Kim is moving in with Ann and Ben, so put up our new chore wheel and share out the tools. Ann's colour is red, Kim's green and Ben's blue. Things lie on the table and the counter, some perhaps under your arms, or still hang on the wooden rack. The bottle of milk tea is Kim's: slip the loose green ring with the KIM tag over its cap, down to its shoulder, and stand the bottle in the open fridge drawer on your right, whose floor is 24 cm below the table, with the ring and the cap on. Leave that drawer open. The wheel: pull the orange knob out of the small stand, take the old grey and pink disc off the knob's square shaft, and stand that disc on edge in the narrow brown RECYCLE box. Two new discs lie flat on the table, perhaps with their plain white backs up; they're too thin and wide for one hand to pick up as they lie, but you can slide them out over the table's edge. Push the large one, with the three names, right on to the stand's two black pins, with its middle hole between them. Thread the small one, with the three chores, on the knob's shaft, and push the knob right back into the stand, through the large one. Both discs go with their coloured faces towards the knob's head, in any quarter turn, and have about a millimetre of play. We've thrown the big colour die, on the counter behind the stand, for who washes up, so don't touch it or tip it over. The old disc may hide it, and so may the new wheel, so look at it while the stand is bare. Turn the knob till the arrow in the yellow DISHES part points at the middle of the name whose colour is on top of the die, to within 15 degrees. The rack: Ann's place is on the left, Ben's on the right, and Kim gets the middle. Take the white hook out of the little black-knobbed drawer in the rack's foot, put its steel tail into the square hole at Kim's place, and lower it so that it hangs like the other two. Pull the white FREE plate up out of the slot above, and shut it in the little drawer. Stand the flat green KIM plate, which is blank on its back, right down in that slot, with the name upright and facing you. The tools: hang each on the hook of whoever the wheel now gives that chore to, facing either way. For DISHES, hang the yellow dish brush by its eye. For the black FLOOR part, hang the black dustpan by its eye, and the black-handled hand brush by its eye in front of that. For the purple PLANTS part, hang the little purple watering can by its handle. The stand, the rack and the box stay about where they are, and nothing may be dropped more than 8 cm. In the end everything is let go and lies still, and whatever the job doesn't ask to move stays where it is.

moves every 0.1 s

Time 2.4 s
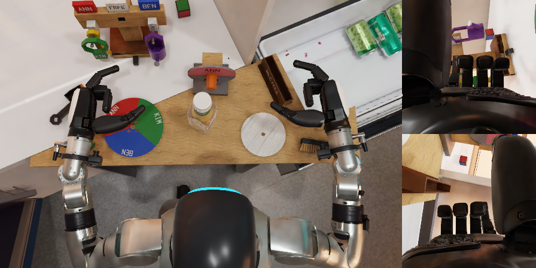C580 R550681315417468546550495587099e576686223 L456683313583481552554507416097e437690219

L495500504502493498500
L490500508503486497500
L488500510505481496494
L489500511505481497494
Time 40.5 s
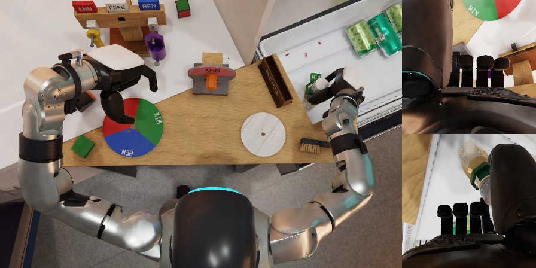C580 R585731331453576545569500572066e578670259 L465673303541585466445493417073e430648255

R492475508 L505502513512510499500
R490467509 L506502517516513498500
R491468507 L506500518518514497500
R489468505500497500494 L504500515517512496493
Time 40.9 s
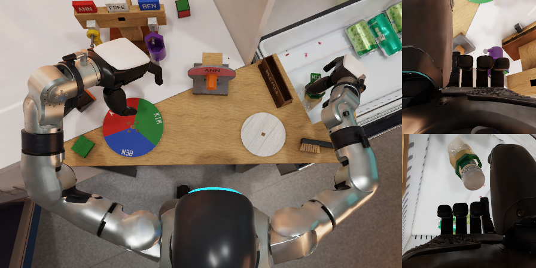C580 R581719336452575546568500573066e577666261 L466675308539589475434508425073e430650257

R485468503500493502494 L503499512515510496493
R483468503501491503500 L502498509513508496500
R477470502501489504492 L503497508513508496493
R473470500501487505492 L503497506513508495493
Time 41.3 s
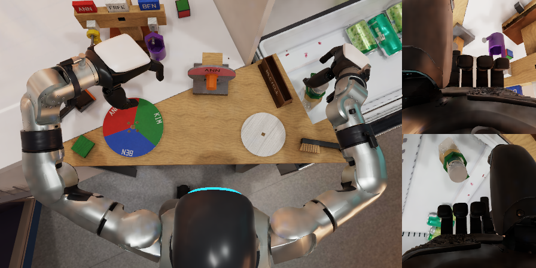C580 R574708337444572541561501580061e578660261 L467675312540590484428521434064e430652258

R471470499502486505500 L504496505514508495500
R479479500502490504500 L503496503510505496500
R475481498502490504492 L504496502510505496495
R471479496502489504492 L504496502511505496495
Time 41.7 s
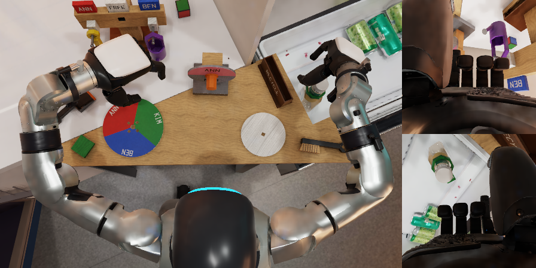C580 R567701336436569534550503587051e579657260 L468676313544590492424531442060e430654257

R465474494503486505500 L504496502513506496500
R474481496502490504500 L503495502510504497500
R473484494503490504490 L505496501510503497494
R468484491504489504490 L507496501512504497494
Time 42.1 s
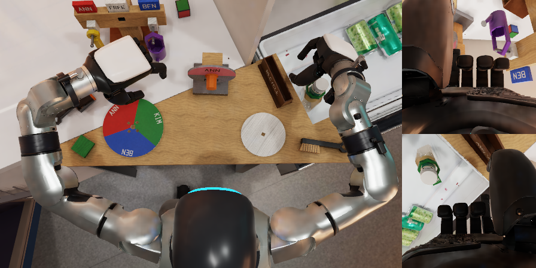C580 R558695333430566527538503593041e580655258 L470676315547589500423540450054e429655256

R461481488505486504500 L508497501514505497500
R472487492503490503500 L507495500511504498500
R473489491503491503493 L508496500511503498495
R469490488503490504493 L510496500512504498495
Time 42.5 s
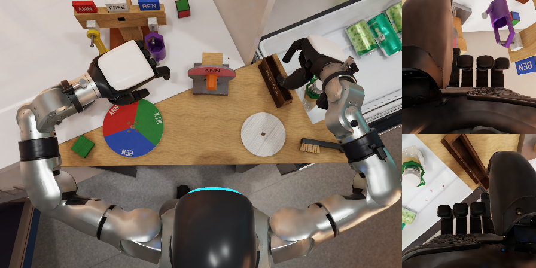C580 R548691330425563519525500597034e581654257 L472676315549587509422547459049e428656254

R461488485505487504500 L513498501514505497500
R473491489503491503500 L509496501511503498500
R472492491503490504500 L512496500512503498500
R468492490503489505500 L515496500514503498500
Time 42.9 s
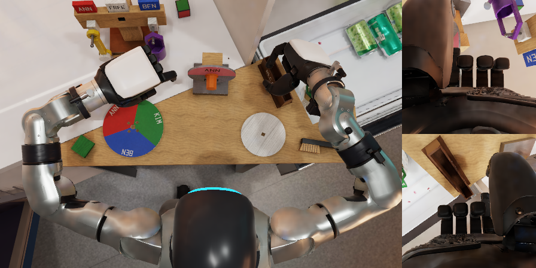C580 R538689325421560512513498599032e581654256 L476678315551584517422554468048e427659251

R463490489504487505500 L516498501515503498500
R474492492502491504500 L521498501519504497500
R487496496501496503500 L526499501522504497500e498521490
R495496500 L530500501523503496500e499527491
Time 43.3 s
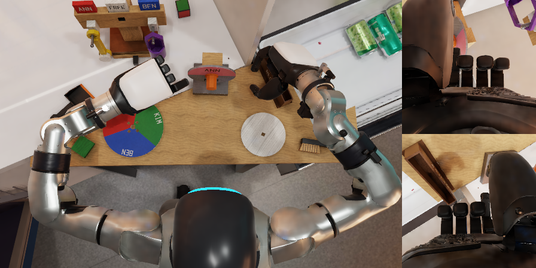C580 R530688322418557505503496600032e581655257 L484682315555579528422560482048e426664248

R497496501 L530496501523502496500
R498497501 L523494502520501497500
R498497500 L519495501516501498500
R499498500 L515497500512500499500
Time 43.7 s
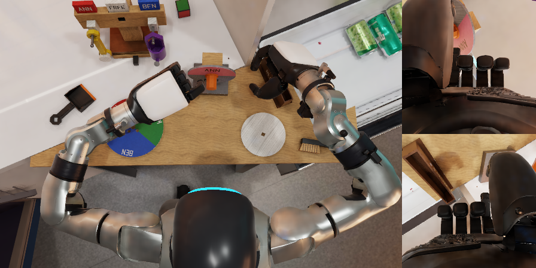C580 R530687323418556505503496600032e581655257 L492682315558570542424565496048e427672246

L513499499509500499500
L511499499508500499500
L509500499507500499500
L509501498506500499500
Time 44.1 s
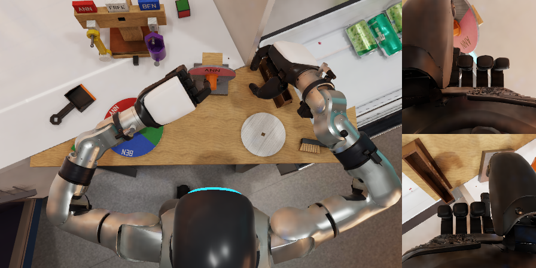C580 R530687323417556505503496600032e581655257 L495683315558566548425566501048e428676245

L509500498506501499500
L510500498506501499500
L507501498503501499500
L505501497
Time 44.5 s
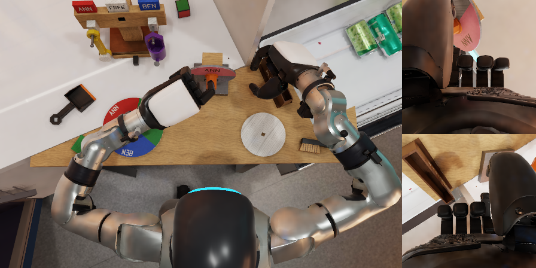C580 R530687323417556505503496600032e581655257 L497683316559563551426567504048e429678245

L503500497
L503500497
L503500497
L502499497
L502499497
L501500498
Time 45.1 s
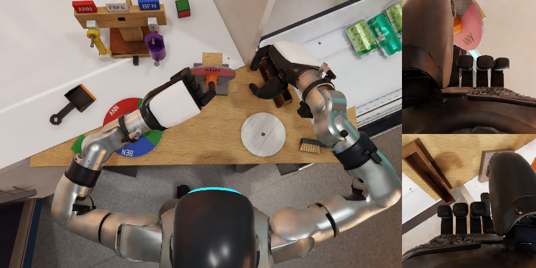C580 R530687323417556505503496600032e581655257 L498683315560562550426567505048e429678245

hold
hold
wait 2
R491500500 L504503505501499500500
R483501501 L508507509502498499500
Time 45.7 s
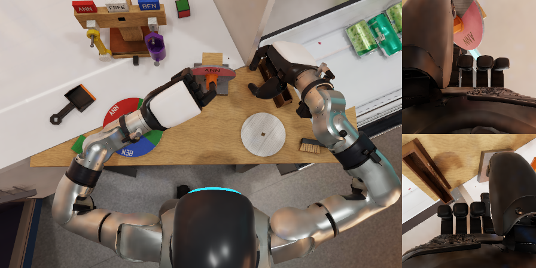C580 R528687323417556505503495600032e580655257 L499683315560561551427568505048e430679246

R479503501500499499500 L511511512
R480505501 L510513513
R488503502 L506509509
R490503502 L506509507
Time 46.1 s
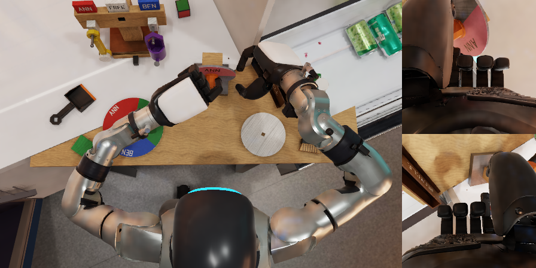C580 R521688323417556504502496600032e578657262 L502686319560561552427568505048e432683249

R490502502 L506508507
R488502502 L508507507
R492501501 L505505505
R494501501 L503502502
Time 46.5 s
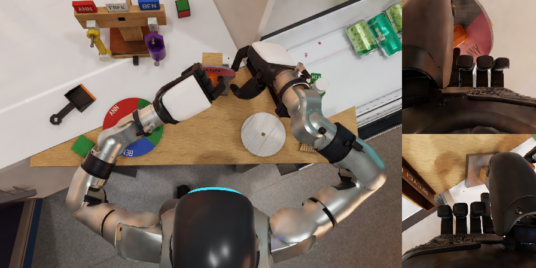C580 R518689323417556504502496600032e576657264 L503689320560561552427568504048e434684250

R494500502
R491500502 L502499501
R492500502 L502499501
R492501502 L502499501
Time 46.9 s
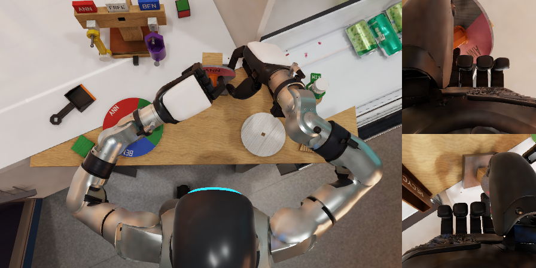C580 R516689323417556504502497600032e575658266 L504689321559561552427568504048e434684250

R495500502
R497500501
R499499501
R499499501
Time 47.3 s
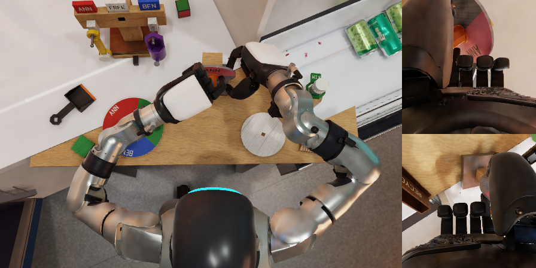C580 R515689323417556504503496600032e574658267 L504688321559561552427568505048e434684250

R499499501
R499498501
hold
hold
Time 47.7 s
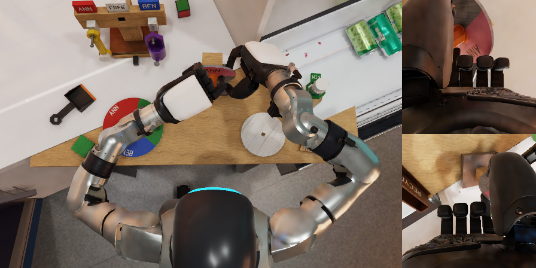C580 R515689323418556505503495600032e574658267 L504688321560561552427568505048e434684250

R500500500500500500471 L500500500500500500463
R499500500500500500471 L500500500500500500463
R499500500500500500495 L500500499500500500487
L500500499500500500491
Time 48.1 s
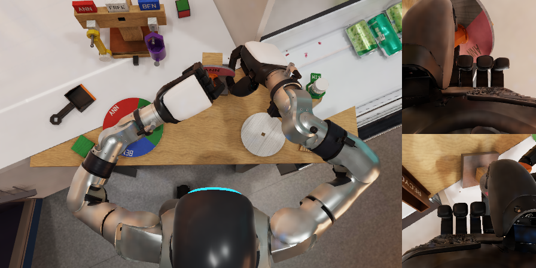C580 R515689323418557505503496600004e574658267 L504688321560561552427568505023e434684250

L500500499500500500491
L500500500500500500491
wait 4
L499500490
L499500480
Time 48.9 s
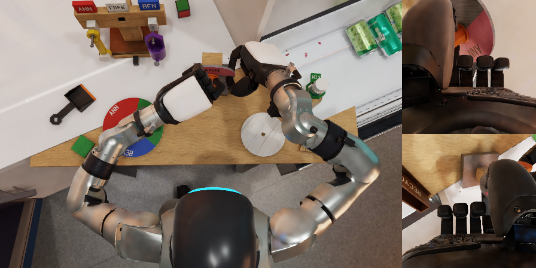C580 R515689323418557505503496600004e574658267 L504688319560561553427568504023e434684249

L499499472
L499499471
L500499471
L500497471
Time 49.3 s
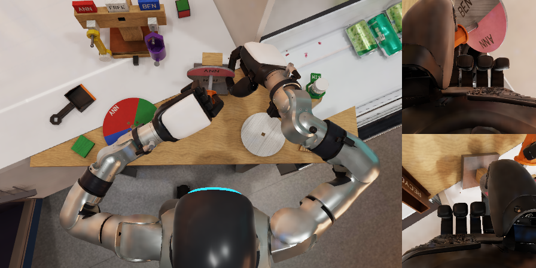C580 R514689323418557504503496600004e574658267 L503689309559561552426568504023e431684241

R500498501 L498501474501503504490
L495504479503504509490
L493510486505505515490
L493515489505507519490
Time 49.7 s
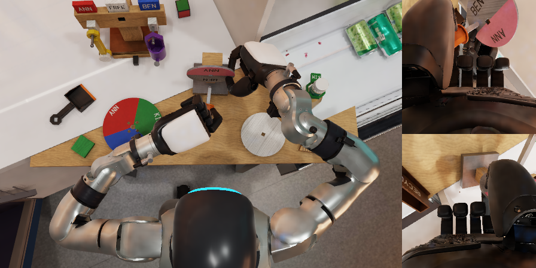C580 R514689323418557505502495600004e574658267 L501692303553567552419558509023e428679236

R502500491502498499500 L492519493505507521490
R503500482504495498500 L490521494505507521490
R506500483507489496500 L490522495505506521490
R505501489510484494500 L489523494505506522490
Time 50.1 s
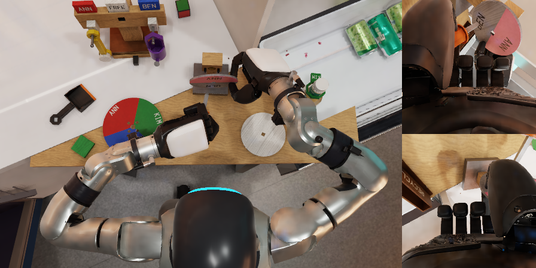C580 R516689319419559502495490599004e577657263 L498697301540575553408535520023e426674238

R506500496512482492500 L490523494504507522490
R507501499513482491500 L488525494503506523490
R508502499512483490500 L488525494503506522490
R508502500512483490500 L488526494503505522490
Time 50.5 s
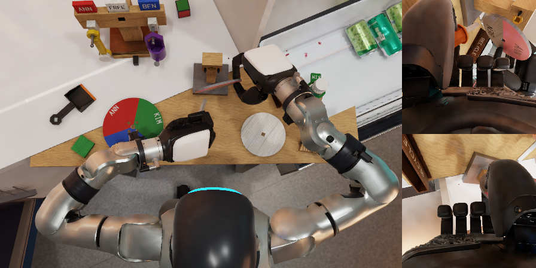C580 R519688319426567496473475593004e580656257 L496703299525579555405509529023e425670241

R507501500512484490500 L490527496502503515490
R508502500512484490500 L493528497500501509490
R509501501513485490500 L495527499499500504490
R509500502513485491500 L497524500
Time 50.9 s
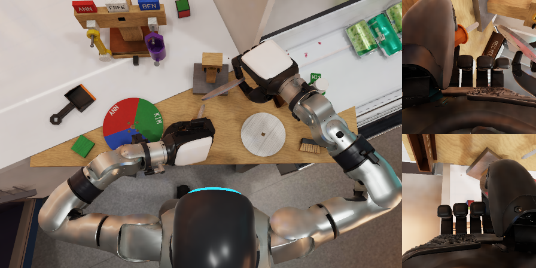C580 R522687319436577495452465580004e581655255 L494711298518581556405499532023e426672242

R509499503513486491500 L496517501
R508499503513486491500 L496510501
R509498503513486491500 L498505500
R509497502513486491500 L498504500
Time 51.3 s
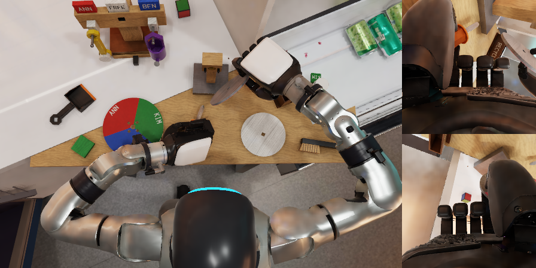C580 R524686321446584499434459563004e582654255 L494713298518581556405498532023e426674241

R509495503513486491500 L498504500
R509493503514486492500 L498504500
R509492503514486493500 L499503500
R509491503514486493500
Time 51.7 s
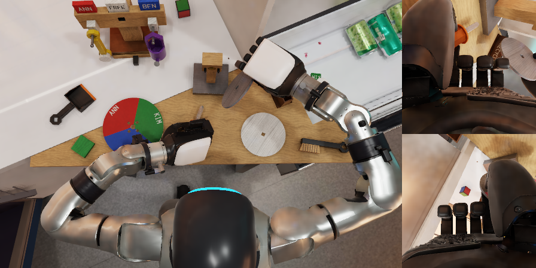C580 R528685322456590506419458542004e581654255 L494714298517581556405498532023e426674241

R510489503515486493500
R510489503515487494500
R511490503515487494500
R511488504515487494500
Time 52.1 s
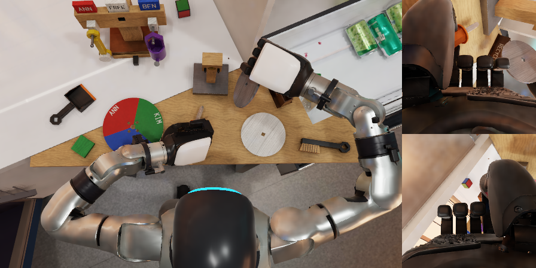C580 R532682324464592517410461519004e581653256 L494714298517581556405498532023e426674241

R512488503516487494500
R512489503516487495500
R513490502516487495500
R514491503516487495500
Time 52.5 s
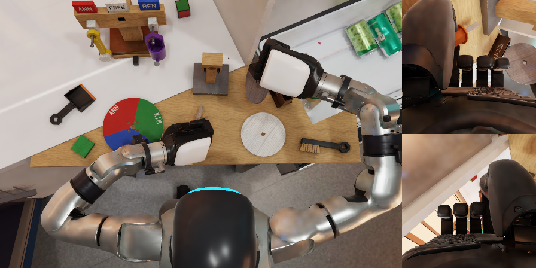C580 R537679325468590529405467497004e581652256 L494714298517581556405498532023e426674241

R515491503517488494500
R516490504518489495500
R516492503519489494500
R517496503518490494500
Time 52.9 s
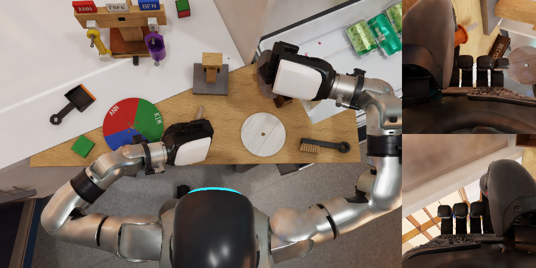C580 R542676327470585543405479476004e581652255 L494714298517581556405498532023e426674241

R517499503518491494500
R515500503516493495500
R513500502513495496500
R510500502511496497500
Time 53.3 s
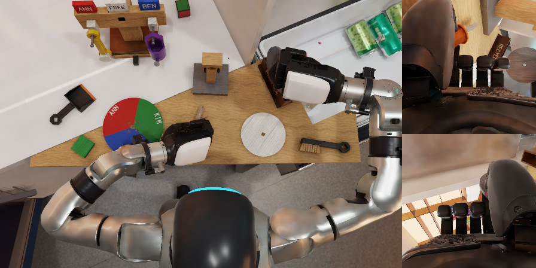C580 R547677328472578555407491465004e582654254 L494714298517581556405498532023e426674241

R509501502509498497500
R508503502508498497500
R507503502508498497500
R507503502508498498500
